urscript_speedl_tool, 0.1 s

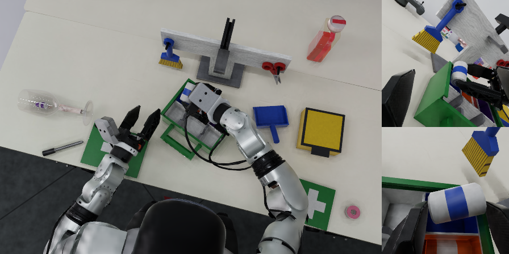R 3 862 311, -64 48 60, 60 -18 78, 51. L -104 829 256, 48 0 88, 62 -71 -34, 81. Camera 940, 0 97 26, 100 0 0

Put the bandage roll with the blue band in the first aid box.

speedl(in_tool([0.000, 0.000, 0.000, 0.03, -0.01, -0.03]), a=5) # right
rq_move(48) # right
speedl(in_tool([0.000, 0.000, 0.000, 0.00, 0.00, 0.00]), a=5) # left
rq_move(0) # left
